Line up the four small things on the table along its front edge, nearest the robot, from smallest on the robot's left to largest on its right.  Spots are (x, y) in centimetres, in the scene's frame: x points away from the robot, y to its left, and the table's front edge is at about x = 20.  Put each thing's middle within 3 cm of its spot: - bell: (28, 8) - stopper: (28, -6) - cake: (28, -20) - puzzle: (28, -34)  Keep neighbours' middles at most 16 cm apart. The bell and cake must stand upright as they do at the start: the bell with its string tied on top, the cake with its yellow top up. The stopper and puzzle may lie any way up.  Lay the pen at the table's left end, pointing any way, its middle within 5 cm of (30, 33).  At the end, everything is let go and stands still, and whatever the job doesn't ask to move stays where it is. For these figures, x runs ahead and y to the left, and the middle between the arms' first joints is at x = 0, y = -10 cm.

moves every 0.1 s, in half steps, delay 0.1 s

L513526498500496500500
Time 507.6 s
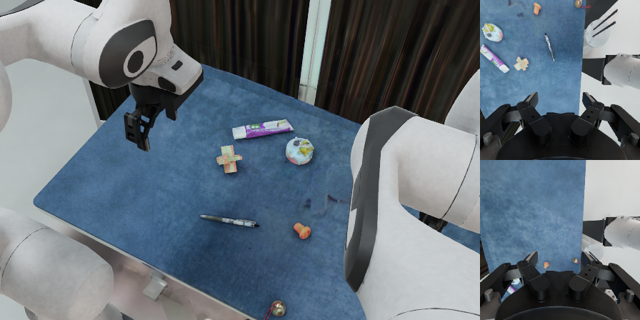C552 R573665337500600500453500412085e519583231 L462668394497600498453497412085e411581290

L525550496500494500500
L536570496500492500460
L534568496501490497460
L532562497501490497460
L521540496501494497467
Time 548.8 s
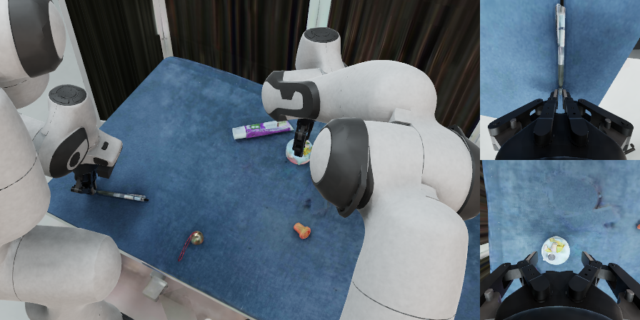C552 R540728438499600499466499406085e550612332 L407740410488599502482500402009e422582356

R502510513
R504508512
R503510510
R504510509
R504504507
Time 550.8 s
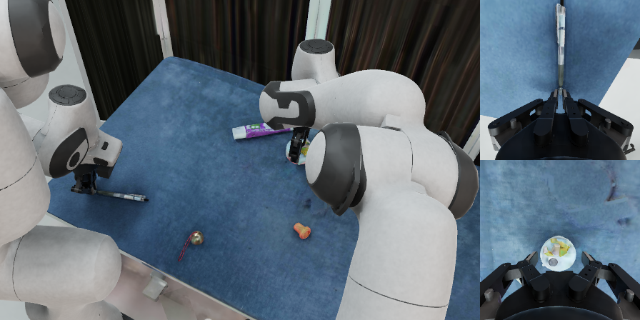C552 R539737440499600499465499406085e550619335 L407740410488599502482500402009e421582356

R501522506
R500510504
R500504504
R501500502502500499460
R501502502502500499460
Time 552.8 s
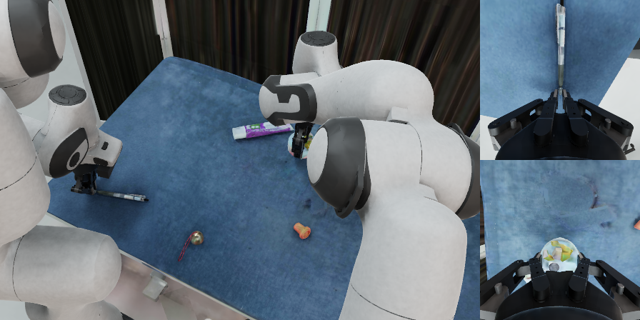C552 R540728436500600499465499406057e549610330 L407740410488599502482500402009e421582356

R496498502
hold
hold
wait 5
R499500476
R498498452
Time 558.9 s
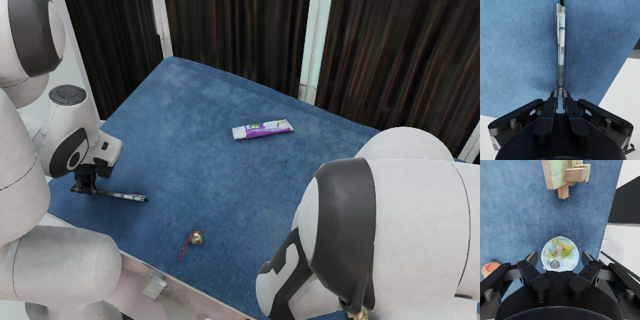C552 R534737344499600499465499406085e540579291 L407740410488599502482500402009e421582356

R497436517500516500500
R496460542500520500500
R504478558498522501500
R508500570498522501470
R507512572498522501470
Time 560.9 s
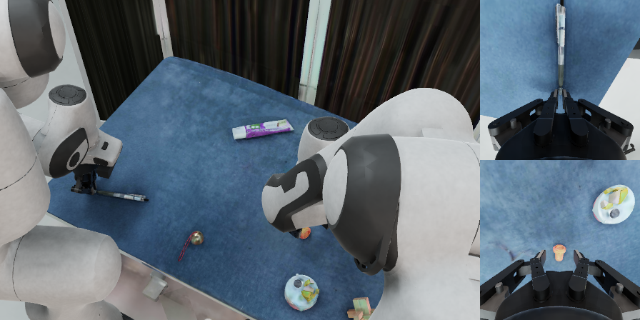C552 R539731380499600500425500434055e548584302 L407740410488599502482500402009e421582356

R496502502
hold
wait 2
R499516503500506500500
R499528503498510501500
R499536503
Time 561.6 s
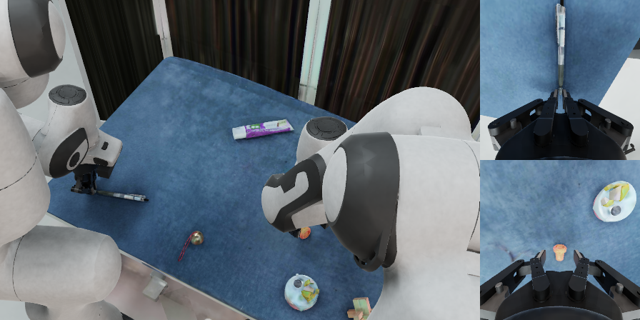C552 R538733380500600500423499436055e548585304 L407740410488599502482500402009e421582356

R501532502
R501522502
R498518501
R499508503
R499502503
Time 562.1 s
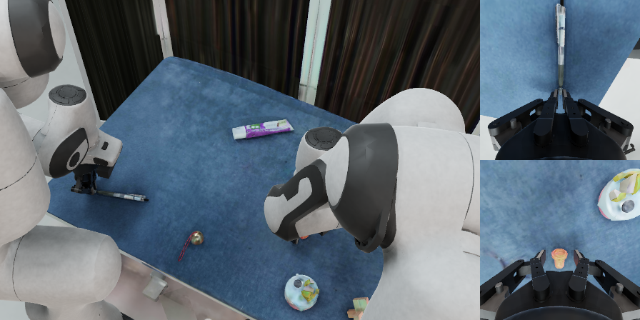C552 R538740380499600499422499437055e550589309 L407740410488599502482500402009e421582356

R499500503502500499460
R499500503502500499460
R500500500500500500460
R500500500500500500460
R500500500500500500467
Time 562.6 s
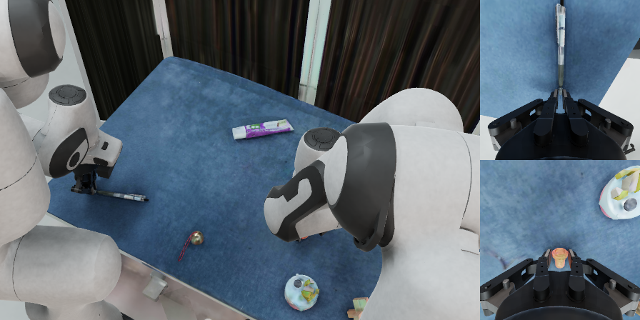C552 R538740381500600500422500437031e549589309 L407740410488599502482500402009e421582356

R500500500500500500472
R499484498500500500472
R499468498500500500472
R493446495
R488440490
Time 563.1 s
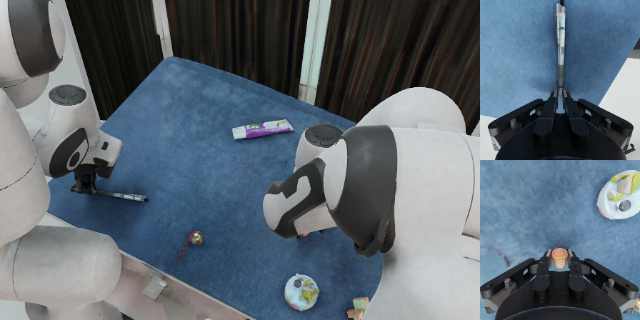C552 R538736381500600500422500437028e548587306 L407740410488599502482500402009e421582356

R479450484
R475460481
R483480488
R496492497
R505502502
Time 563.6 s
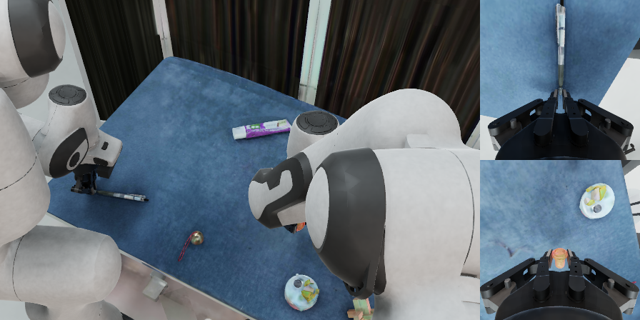C552 R534726378500600500422500437028e543581297 L407740410488599502482500402009e421582356

hold
hold
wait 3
R480500487
R463500476
R446498462
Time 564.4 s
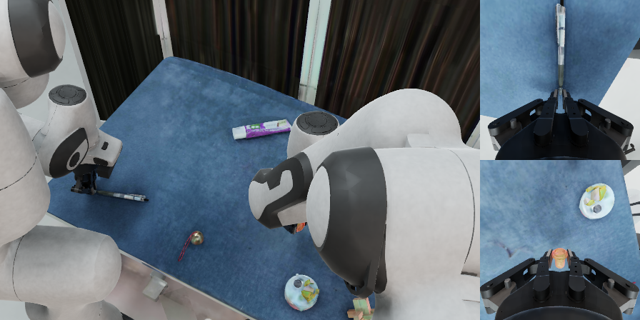C552 R532726377500600499423499437028e543581297 L407740410488599502482500402009e421582356

R444496459
R457496468
R455500469
R452500466
R442502460
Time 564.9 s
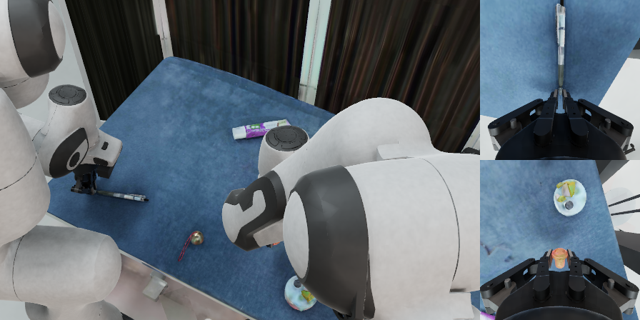C552 R517726367500600499423499437028e537579293 L407740410488599502482500402009e421582356

R444508459
R452516466
R468516476
R479522486
R488528490
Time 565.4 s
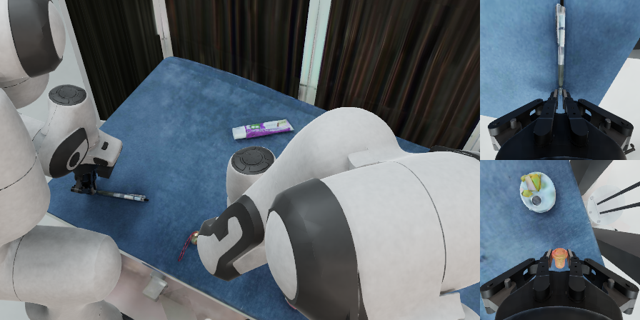C552 R506729360500600499423500437028e534579293 L407740410488599502482500402009e421582356

R486532489
R491518496
R501510502
R504514503
R501520497
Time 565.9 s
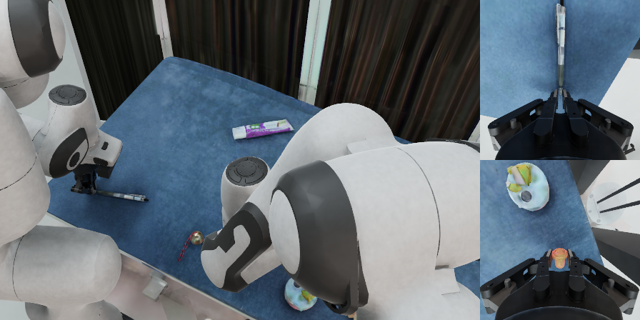C552 R504735358500600500422500437028e535581298 L407740410488599502482500402009e421582356

R498518501
R501510502
R501512502
R500514500
R501512502
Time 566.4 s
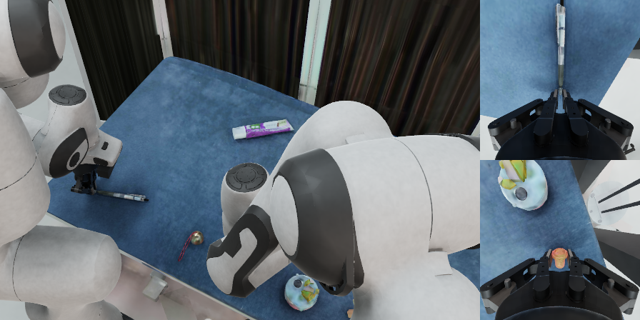C552 R504739358500600499422499437028e535583302 L407740410488599502482500402009e421582356

R501504502
hold
R500498500500500500527
R500498500500500500527
R500498500500500500527
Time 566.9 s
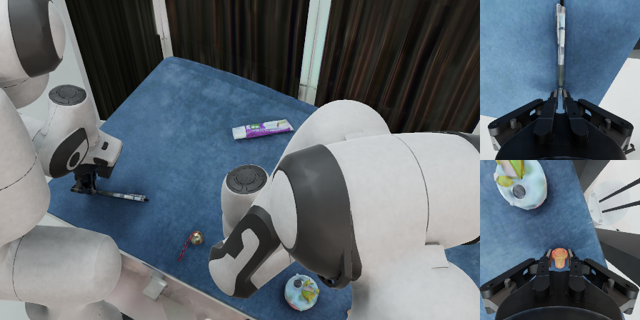C552 R504740358500600499422499437032e536584304 L407740410488599502482500402009e421582356

R500500500500500500519
R500500500500500500510
hold
hold
hold
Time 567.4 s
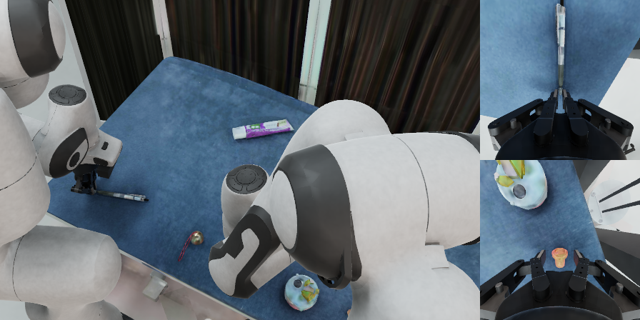C552 R504739358500600500422499437055e535584302 L407740410488599502482500402009e421582356

R500472500 L500500500498500496491
R500444500 L498500501
R496424502501496502500 L496500500499498494491
R490426503503490505500 L498500501499500494491
R490456503501492506500
R481468512503490505500 L499500498498500496491
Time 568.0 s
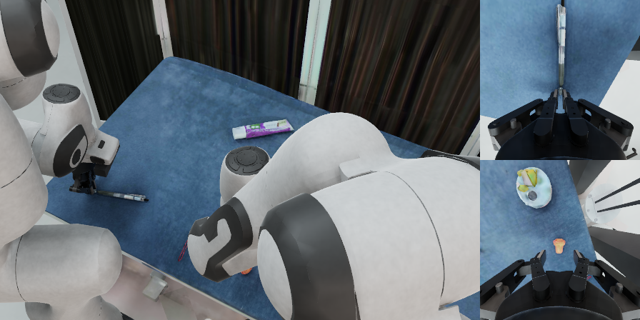C552 R502724360497600501425499433055e532578289 L407740410492600501482500402009e419582355

R467474523504486507500 L500500500499498494491
R447478537504486509500 L498500501499498494491
R444490541504486507500 L496500500499500494491
R449502537504486507500
R451506540504486507477
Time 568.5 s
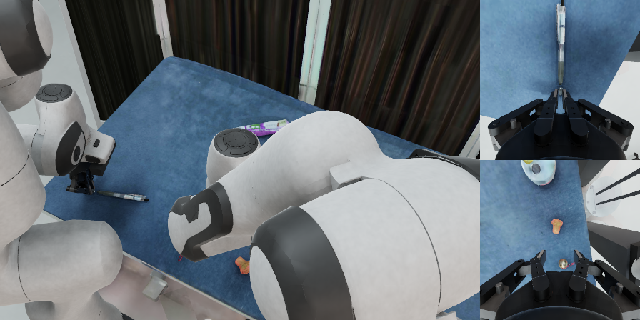C552 R492720367491600504434497425055e531578289 L406740410495600501483500401009e418582355

R447504542504484507477
R437506545504484509481
R461506530504490507490
R467506532503490505500
R454504538504486504500
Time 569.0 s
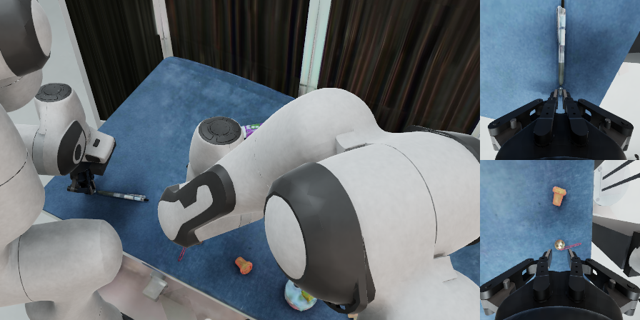C552 R479721376484598506445496416032e534583301 L407740410496600501483500401009e418582355

R435504548504484509500
R460508531503490505500
R467504532503490505500
R454504538505486506500
R436506547504484509500
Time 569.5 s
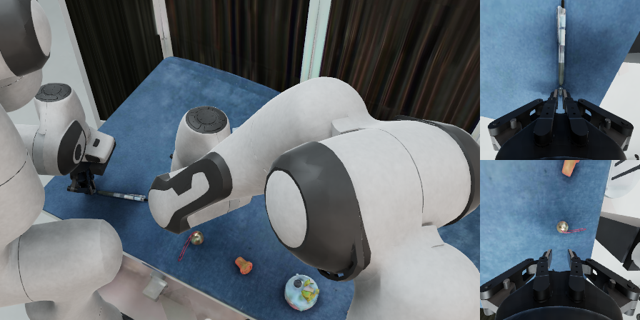C552 R465721385476597507456496410032e534588310 L407740410496600501483500401009e418582355

R462508532503490505500
R466506530503490505500
R453504537505486506500
R436506547504484509500
R459508534503490505500
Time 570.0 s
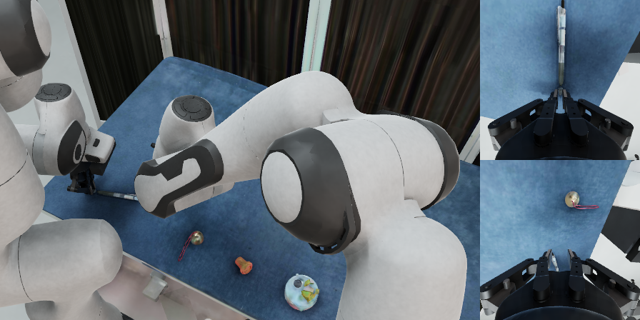C552 R454722393470595507467497406032e533595318 L407740410496600501483500401009e418582355

R467512532502490504500
R458516532504486504500
R447522537504486507500
R464530531503490505500
R479528521504492503500
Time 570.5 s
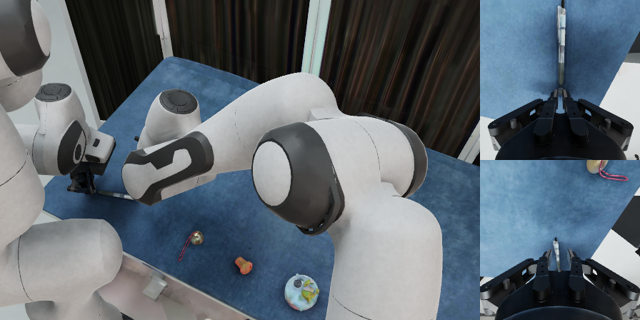C552 R443726401464593506477498403032e531605327 L407740410496600501483500401009e418582355

R482526513504492503500
R482522513504494503500
R490516512
R494514510
R494514505
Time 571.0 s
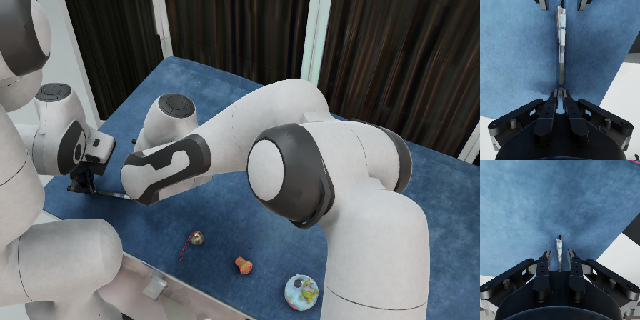C552 R439731404462592506483499402032e529611332 L407740410496600501483500401009e418582355

R495518507
R495518507
R495516507
R496512506
R498508505
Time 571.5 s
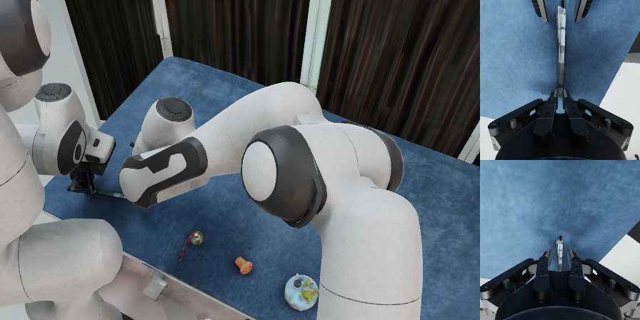C552 R437734405462592506483499402032e528613333 L407740410496600501483500401009e418582355

R500504504
hold
hold
hold
hold
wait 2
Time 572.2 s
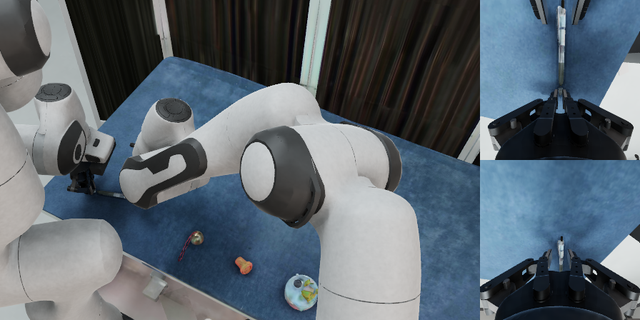C552 R437735405462592506482500402032e527614333 L407740410496600501483500401009e418582355

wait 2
R500506500
R499512498
R499510498
R500510500501500502491
R500510500500500500491
R502512499500500500495
R500510500
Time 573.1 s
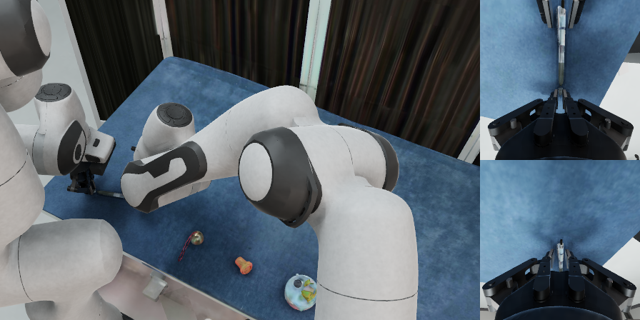C552 R437738405462592506482500402023e527615334 L407740410496600501483500401009e418582355

R500506500
R500506500
R500502500500500500495
R501500502500500500495
R500500500498498501494
